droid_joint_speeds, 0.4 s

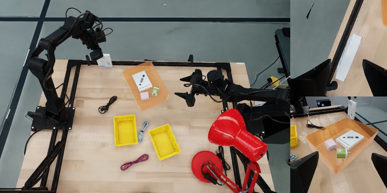R joints -29 60 20 15 -9 -4, 139 -156 153, 31 86 -40, 94 -33 0, 79. L joints 70 107 89 -61 13 46, 356 277 138, 11 -28 -95, -93 -37 0, 46. Camera -336 7 1023, 43 1 -90, 2 -100 0

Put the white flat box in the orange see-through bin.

[0.00, 0.00, 0.00, 0.00, 0.00, 0.00, 0.01, 0.14, 0.16, 0.18, -0.20, 0.31, 0.88, 0.36]
